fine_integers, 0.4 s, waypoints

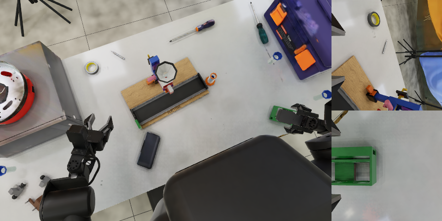R 79 -502 79, 25 -19 -95, 77 -56 31, 83. L 341 236 192, 75 -40 -53, -47 -88 0, 59. Camera 158 49 893, 18 -7 -98, -36 -93 0
7917,-50216,7892,25465,12873,1985,8307,34147,23553,19160,24789,-6202,13787,5912

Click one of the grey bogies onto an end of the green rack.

9615,-51375,2146,25408,12908,2052,8411,34150,23551,19164,24796,-6198,13795,6014
